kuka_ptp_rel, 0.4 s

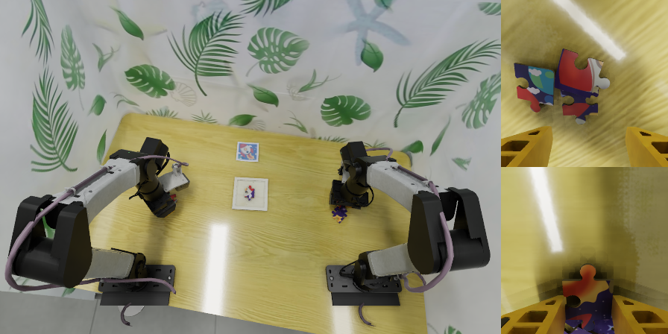R joints 7 86 42 -45 0 17, 221 -283 15, 2 0 -100, -17 -98 -1, 29. L joints -12 82 45 -53 0 38, 208 268 40, -1 0 -100, -76 -64 0, 49. Camera -91 11 844, 47 -1 -88, 0 -100 1

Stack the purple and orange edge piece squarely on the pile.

R: PTP_REL {A1 9.65, A2 -2.89, A3 9.02, A4 -9.92, A5 -0.08, A6 8.99}
R: GRIP(23.9)
L: PTP_REL {A1 0.00, A2 0.00, A3 0.00, A4 0.00, A5 0.00, A6 -0.10}
L: GRIP(49.8)
